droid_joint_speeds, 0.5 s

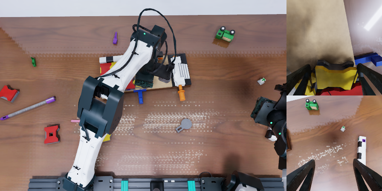R joints -18 48 45 -42 0 0, 247 -337 205, 67 -24 -70, -33 -94 1, 62. L joints -29 138 119 -72 1 73, 410 35 54, 0 0 -100, -98 19 0, 79. Camera 54 30 794, 35 2 -93, 0 -100 -2

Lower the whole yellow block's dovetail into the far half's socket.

[0.00, 0.00, 0.00, 0.00, 0.00, 0.00, 0.32, -0.02, -0.02, 0.03, -0.06, -0.01, 0.13, 0.13]
